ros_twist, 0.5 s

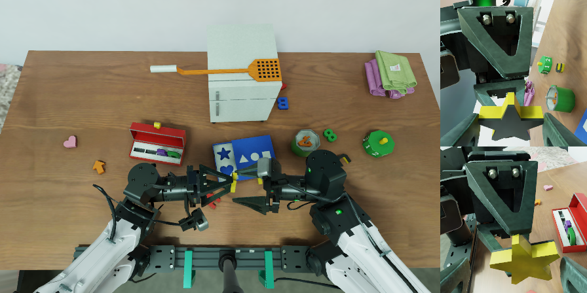R 173 -19 236, 8 98 -21, 98 -12 -19, 64. L 175 11 234, 7 -100 -4, -21 3 -98, 46. Camera 67 33 794, 34 -1 -94, 0 -100 1

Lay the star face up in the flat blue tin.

right_twist: {linear: {x: -0.001, y: 0.001, z: -0.002}, angular: {x: 0.00, y: 0.00, z: 0.01}}
right_gripper: {position: 0.065}
left_twist: {linear: {x: 0.000, y: 0.000, z: 0.000}, angular: {x: 0.00, y: 0.00, z: 0.00}}
left_gripper: {position: 0.040}
